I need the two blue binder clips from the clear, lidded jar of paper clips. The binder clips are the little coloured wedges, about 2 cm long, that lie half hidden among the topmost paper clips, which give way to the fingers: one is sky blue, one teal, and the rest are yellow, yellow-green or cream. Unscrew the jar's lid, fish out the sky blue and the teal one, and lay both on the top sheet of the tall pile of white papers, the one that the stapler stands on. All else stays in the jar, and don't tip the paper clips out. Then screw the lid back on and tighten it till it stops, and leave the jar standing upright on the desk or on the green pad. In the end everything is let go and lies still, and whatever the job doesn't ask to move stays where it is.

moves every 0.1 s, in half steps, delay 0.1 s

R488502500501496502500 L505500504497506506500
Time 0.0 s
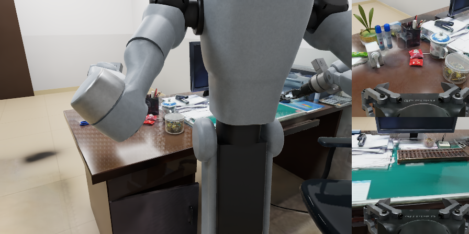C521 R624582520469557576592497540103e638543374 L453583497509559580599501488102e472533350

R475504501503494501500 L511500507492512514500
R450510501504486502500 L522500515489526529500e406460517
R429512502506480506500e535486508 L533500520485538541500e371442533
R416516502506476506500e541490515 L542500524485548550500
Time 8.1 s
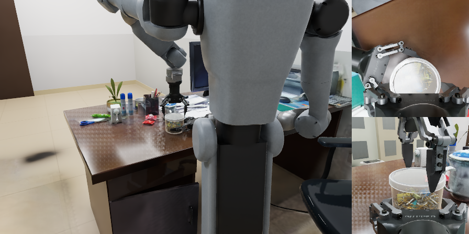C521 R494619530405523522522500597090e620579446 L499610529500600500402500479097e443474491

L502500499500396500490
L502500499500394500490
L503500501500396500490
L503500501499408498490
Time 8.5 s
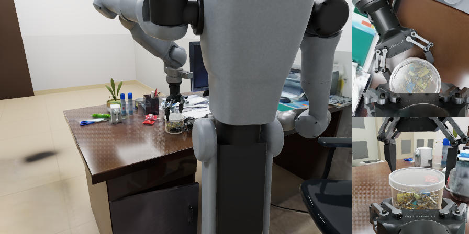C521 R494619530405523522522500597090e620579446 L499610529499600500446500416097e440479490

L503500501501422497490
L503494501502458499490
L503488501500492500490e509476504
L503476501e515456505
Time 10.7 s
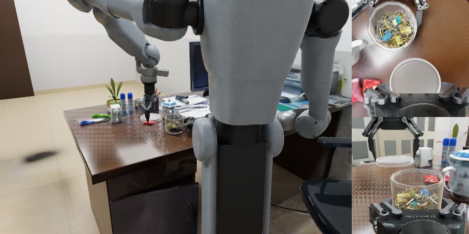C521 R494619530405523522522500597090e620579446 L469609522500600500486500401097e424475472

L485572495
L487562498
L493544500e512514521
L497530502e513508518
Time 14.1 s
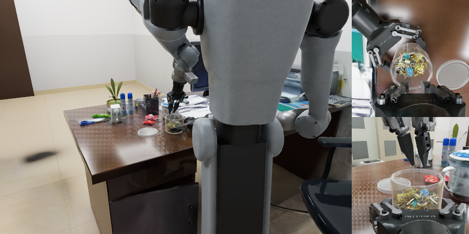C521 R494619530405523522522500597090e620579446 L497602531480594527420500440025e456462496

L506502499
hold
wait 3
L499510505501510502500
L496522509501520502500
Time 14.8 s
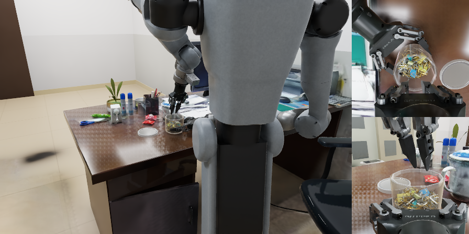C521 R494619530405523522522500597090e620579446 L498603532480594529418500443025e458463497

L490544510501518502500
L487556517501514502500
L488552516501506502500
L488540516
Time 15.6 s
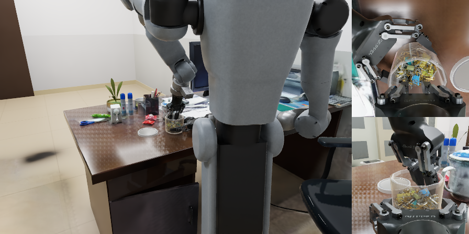C521 R494619530405523522522500597090e620579446 L496617537483593533411500453025e460471501

L497506499
L499504498
L501504497
L500504496
L500504496
L501504497
L501504497
L500504496
L500504496497500499475
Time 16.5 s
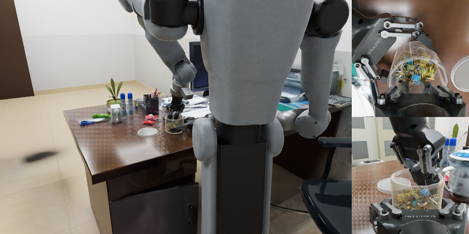C521 R494619530405523522522500597090e620579446 L496618537482593533412500453025e459473501

L501504497497500499475
L500504496499500498484
L499502494500500500486
L499502494498500501486
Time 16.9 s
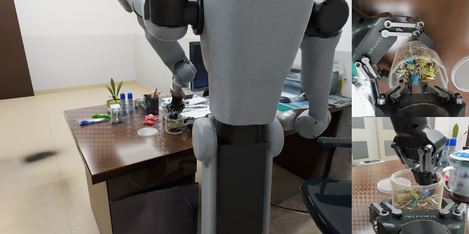C521 R494619530405523522522500597090e620579446 L496618537483593533412500453015e459473501

L500502496498502501486
L498502497
L498502497
L498502497
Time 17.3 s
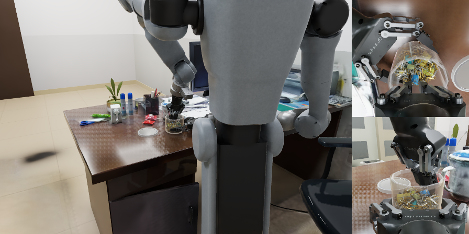C521 R494619530405523522522500597090e620579446 L496618537483593533411500454015e459472501

L498502497
L498502497
L498502497
L498502497
L500502496
L500490493
L502480487
L507452484
L512432484
L522414501
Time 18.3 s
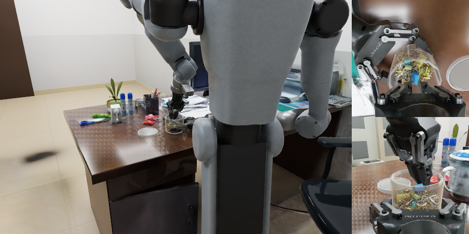C521 R494619530405523522522500597090e620579446 L497612534483593532411499454015e459468500

L524408514504500500490
L532404548508500502490
L536408567509502504490
L542424596511502503490e522476499
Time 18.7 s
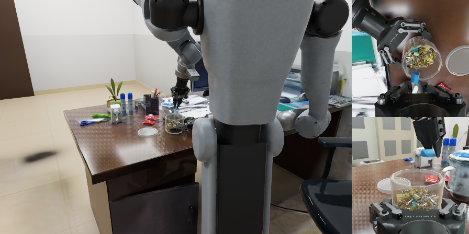C521 R494619530405523522522500597090e620579446 L502595538481592534411499454015e460457496

L540440606511500503490e527496510
L546464619511500503490
L550480623511502503490
L548490627511500503490
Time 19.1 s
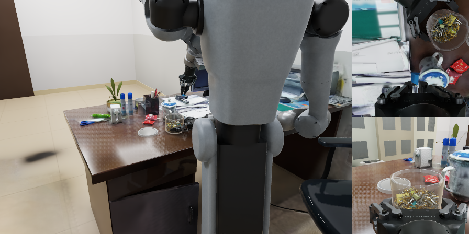C521 R494619530405523522522500597090e620579446 L511585558480590540410499456015e467457499

L547492630511498503490e547556538
L548494632512498505490e544570537
L548498627511498503490
L545514617510500501490
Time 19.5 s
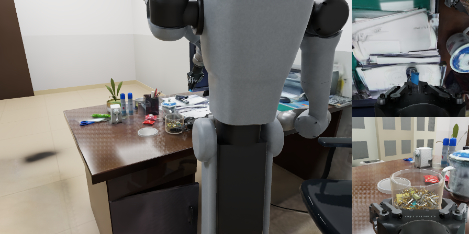C521 R494619530405523522522500597090e620579446 L522586582478586545410499457015e479468506

L535526613511498503490
L517548594508498502490e540598521
L505558580508498502490e520610514
L485560557504494500490
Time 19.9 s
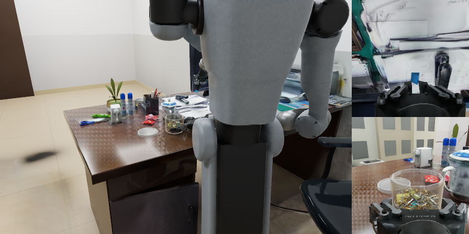C521 R494619530405523522522500597090e620579446 L530594602477583550409499459015e491483511

L487550545
L483532535
L486526524
L492512518
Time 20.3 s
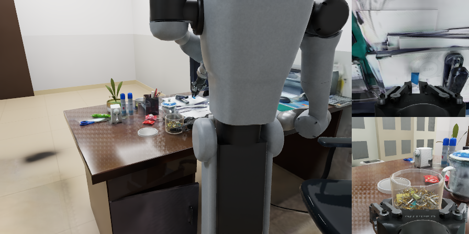C521 R494619530405523522522500597090e620579446 L528604609476583551409499458015e492499512

L492508509
L495498507
L497496506
L498496504500500500514
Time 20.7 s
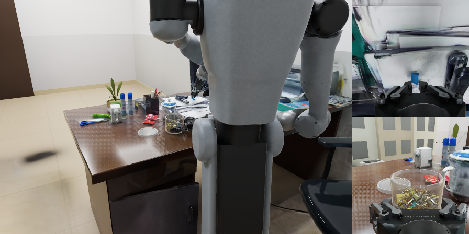C521 R494619530405523522522500597090e620579446 L527606610476583551410500457015e492503511

L495496503500500500514
L496494505502500499511
L496494505
L500494504
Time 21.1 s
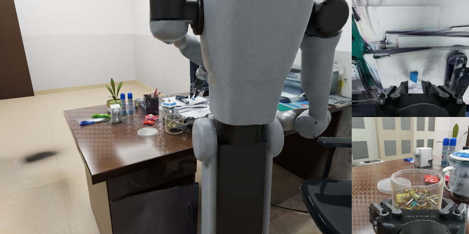C521 R494619530405523522522500597090e620579446 L527606610476583551410500457027e491503511

L501496502
hold
hold
hold
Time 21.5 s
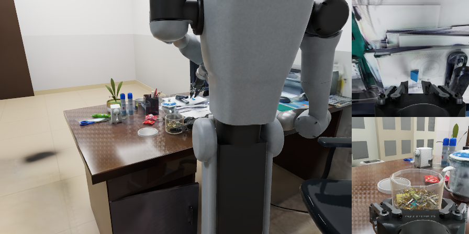C521 R494619530405523522522500597090e620579446 L527605611476583551409500458027e491502511

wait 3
L503488494
L506476487
L513452470497498499500
L517438453495496499500
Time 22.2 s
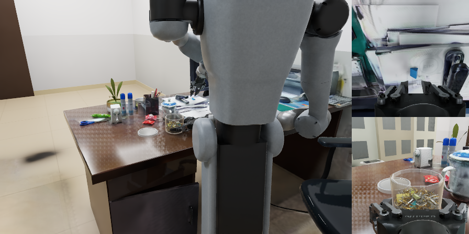C521 R494619530405523522522500597090e620579446 L527602609476583551410500457027e489499511

L510428437490492494500
L500430419483486491500
L480448405476480486493
L473466398473476481493
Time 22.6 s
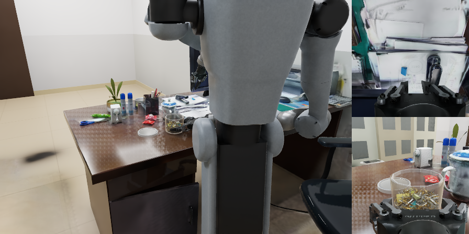C521 R494619530405523522522500597090e620579446 L526588595476588540414500448026e480489510

L458490388473474481495
L458500383473474481500e421466472
L459508376474476478500e417464465
L454504384476476479500
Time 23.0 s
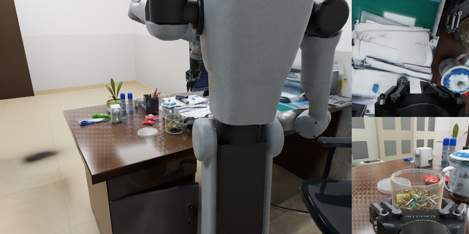C521 R494619530405523522522500597090e620579446 L518585572484597518427500432021e464484505

L451512378477474476500
L458512379478474474500
L463530383477474472500e406504434
L469546391479474471500e418510434
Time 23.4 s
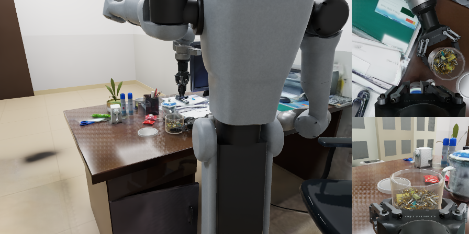C521 R494619530405523522522500597090e620579446 L508587549501600500442501418021e443484493

L468560408483476475500
L476570419484478477500
L489558437487484482500
L492540458491490489500
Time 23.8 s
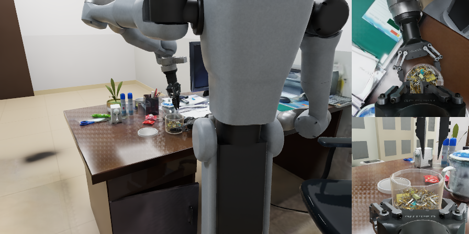C521 R494619530405523522522500597090e620579446 L503599532520598491457501410021e430488481

L500518479496496493500e494496494
L501508490e501490502
hold
hold
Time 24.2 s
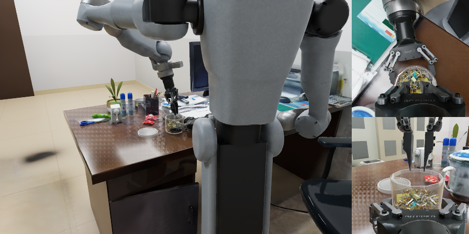C521 R494619530405523522522500597090e620579446 L502602529524596490461500408021e427489479

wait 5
L502512496498506497500
L506522494496512493500
L507544492497510495500
L509556492498508497500e521506525
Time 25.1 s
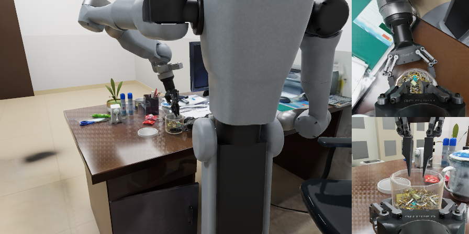C521 R494619530405523522522500597090e620579446 L504605528527595487455500411021e428491480

L512554489e525500527
L508544493
L505530497
L503526494
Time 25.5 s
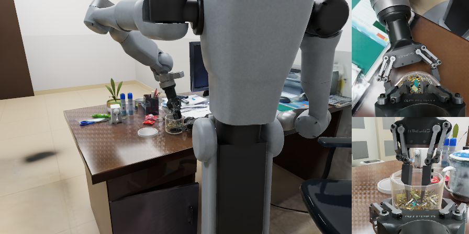C521 R494619530405523522522500597090e620579446 L506615526528595485453500412021e432492484

L500516500e515484514
L500510500e516478516
L495504503
L495504503
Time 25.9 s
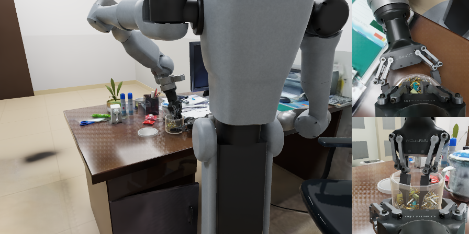C521 R494619530405523522522500597090e620579446 L507617525528595485452500412021e434491487

L495504503
L495504503
L495504503
L495504503
L495504503
L495504503
L495504503500498500479
L495504503500498500479
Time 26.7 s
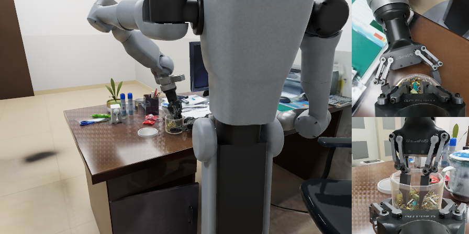C521 R494619530405523522522500597090e620579446 L507617525528595485452500412017e434490487

L496504500500498500488
L497502499500500500490
L497502499500500500490
L497502499501500502490
L497502499
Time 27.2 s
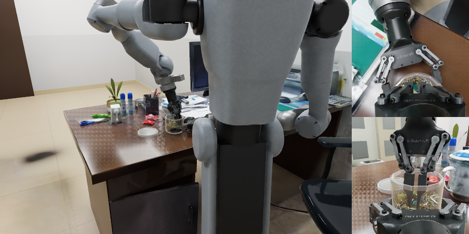C521 R494619530405523522522500597090e620579446 L507617526529595485453500412011e434490487

hold
hold
L497502499
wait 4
L494492501
L490480503
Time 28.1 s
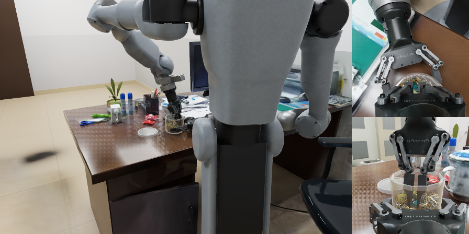C521 R494619530405523522522500597090e620579446 L507617526528595485453500412011e434490486

L484452509
L486432512
L494416529501492497490e491452484
L501410538499484498490e495454487
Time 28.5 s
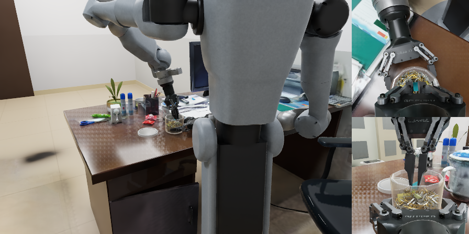C521 R494619530405523522522500597090e620579446 L503608528528595485454500411011e432485484

L510408561501472502490
L522412575502464499490
L531424590503460498490
L534440598503456501490
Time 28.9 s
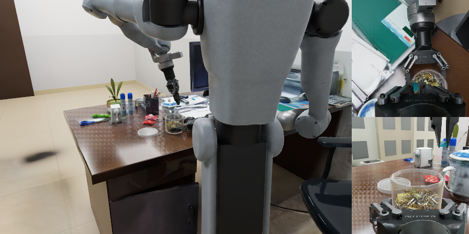C521 R494619530405523522522500597090e620579446 L506591540531595491475499403011e433479484

L540462609503456501490
L543478618503456501490
L539492620500454500490
L539494620500454500490
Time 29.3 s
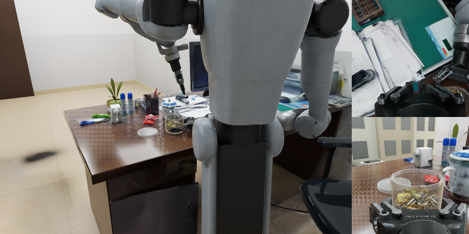C521 R494619530405523522522500597090e620579446 L514585561531595502508499400011e442479492

L538498621502454499490
L538502621502454499490e588508553
L534518612502456499490e595512549
L525528608502460503490
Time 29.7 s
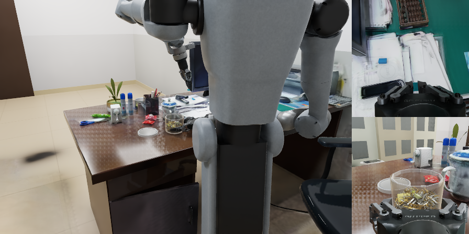C521 R494619530405523522522500597090e620579446 L523586585529595511540499408011e458484503

L520552579501468502490
L520564558501478502490
L513564534500488500490
L515554522
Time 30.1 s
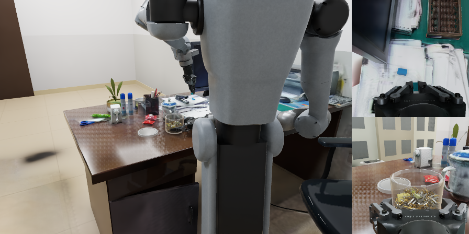C521 R494619530405523522522500597090e620579446 L528597598525595517557500418011e474491509

L508538514e539516508
L509528508e538506506
L501512509
L501506506
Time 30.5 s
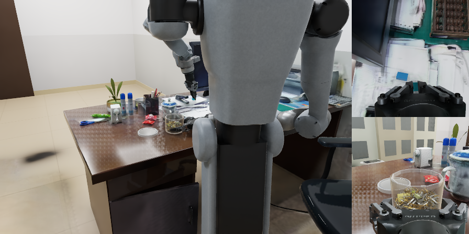C521 R494619530405523522522500597090e620579446 L530606601525595518558500418011e482496511

L505502501
L509500499
L507498500500500500514
L506498499499502498514
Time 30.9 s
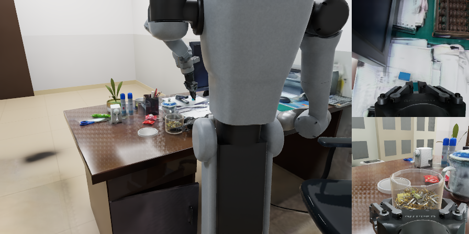C521 R494619530405523522522500597090e620579446 L529606602525595518558500419011e483497511

L506498499499502498511
hold
hold
hold
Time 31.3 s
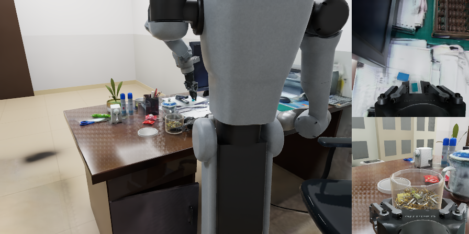C521 R494619530405523522522500597090e620579446 L530606601525595517558500418023e483497511

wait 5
L496488498
L493476495
L482446489
L478426482
